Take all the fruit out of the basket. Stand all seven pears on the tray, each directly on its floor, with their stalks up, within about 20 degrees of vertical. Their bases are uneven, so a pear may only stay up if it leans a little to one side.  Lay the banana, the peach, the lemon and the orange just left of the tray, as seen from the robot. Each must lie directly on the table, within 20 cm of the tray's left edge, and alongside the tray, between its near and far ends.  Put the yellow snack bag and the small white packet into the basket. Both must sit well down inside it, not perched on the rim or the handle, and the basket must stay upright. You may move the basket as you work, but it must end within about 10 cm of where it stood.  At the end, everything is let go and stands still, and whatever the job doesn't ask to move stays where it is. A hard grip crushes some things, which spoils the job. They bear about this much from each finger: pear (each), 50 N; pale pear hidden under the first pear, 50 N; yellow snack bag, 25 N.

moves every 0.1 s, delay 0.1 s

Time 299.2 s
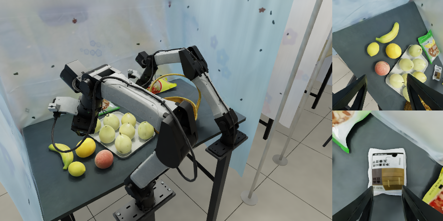C535 R458665526454588514530500596045 L429619392455584529497466594065

R502499500
R502499500
R502499500
R502499500
R502499500
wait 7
R498504501500500500540
R495508502500500500540
R493512503500500500533
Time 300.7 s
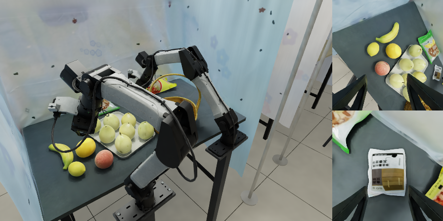C535 R458665526454588514530500596075 L429619392455584529497466594065

R491517505500500500513
R490522506500500500507
R489527505
R488527504
R487524504
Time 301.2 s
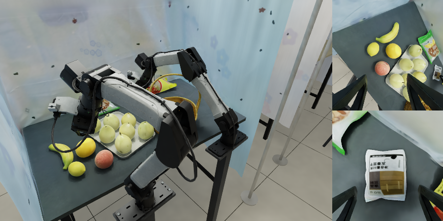C535 R457669527454588514530500596097 L429619392455584529497466594065

R486522504
R486522504
R487527503
R488534502
R490537500498501497500
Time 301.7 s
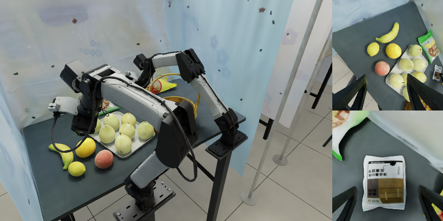C535 R453670529452586516529499596097 L429619392455584529497466594065

R492535500498501497500
R493530500
R500500500500500500500
R500500500
hold
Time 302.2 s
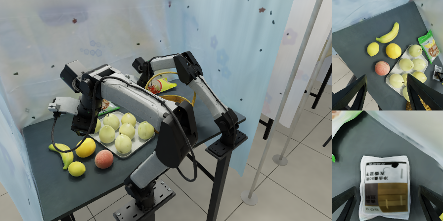C535 R452674529453587515529500596097 L429619392455584529497466594065

hold
R503494498
R506491496
R509486496
R510480496
R509473496501500501500
R510471495
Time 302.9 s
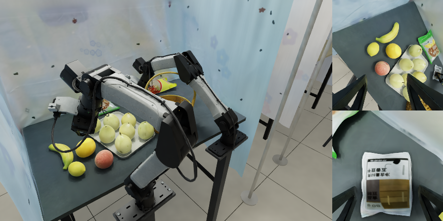C535 R453673527453587514529500596097 L429619392455584529497466594065

R513474494
R516478493
R518481492498499498500
R520481493498499497500
R520479494
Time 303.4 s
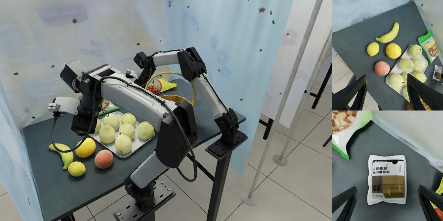C535 R455665526452586515529499596097 L429619392455584529497466594065

R519477495499499499500
R515482495
R512487496
R510493496
R510497495
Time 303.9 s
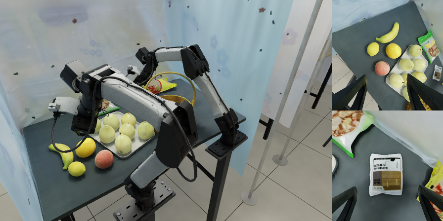C535 R457659526451586516529499596097 L429619392455584529497466594065

R509497496
R509497496
R507496497
R505495498
R502496499
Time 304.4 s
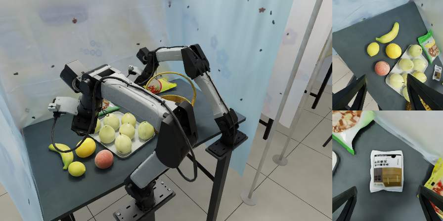C535 R459659525452587514529500596097 L429619392455584529497466594065

hold
hold
hold
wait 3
R522500491496499492495
R545498482493498485495
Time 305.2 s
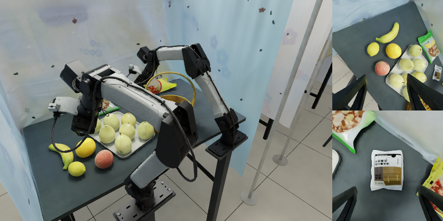C535 R460658525453587514528500596096 L429619392455584529497466594065

R565488478492498480494
R577478478492497478494
R580477481493496477494
R582484481493495475494
R575495481492495476494
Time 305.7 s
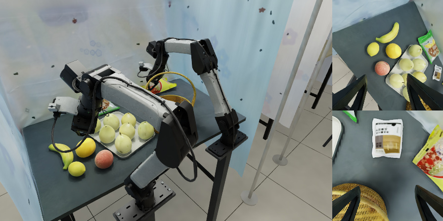C535 R482651520469595505526503596086 L429619392455584529497466594065

R568502481492495477494
R557505482492495481494
R548505484493495483494
R538504487494496486494
R532503489495497488494
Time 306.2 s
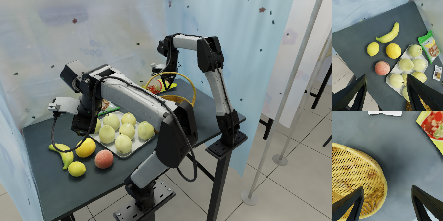C535 R502650516488599497523506597074 L429619392455584529497466594065

R527502490496498490494
R523501491497498491494
R518501493498499493494
R514500494498499494494
R512501494498499494494
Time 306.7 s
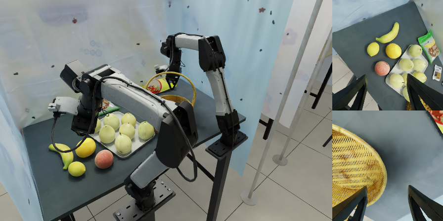C535 R508650515493600494521507597063 L429619392455584529497466594065

R511501495498500494494
R510501495498500495494
R510501495498500495494
R508501496498500496494
R506501497499500497494
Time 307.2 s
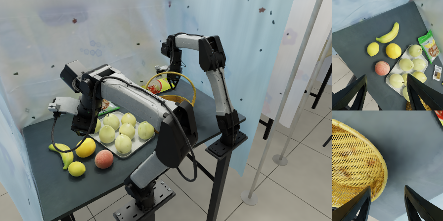C535 R510650514496600493521508597052 L429619392455584529497466594065

R503501498499500498494
R502501499
hold
hold
hold
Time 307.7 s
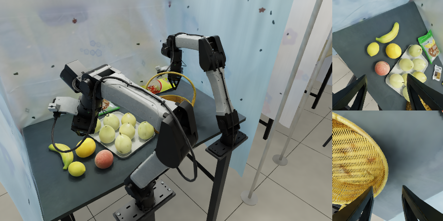C535 R511650513498600492521508597046 L429619392455584529497466594065

hold
R496508504502500501500
R493516507504500503500
R492526507504500503500
R490530509505500504500
R489528509506500504500
R489525509506499504500
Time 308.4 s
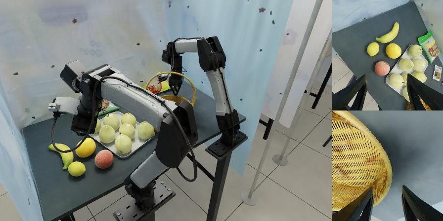C535 R513659511501599489522511597046 L429619392455584529497466594065

R489519509506500504500
R488515509506500504500
R489512509505500504500
R490510507504500503500
R490506508504500503500
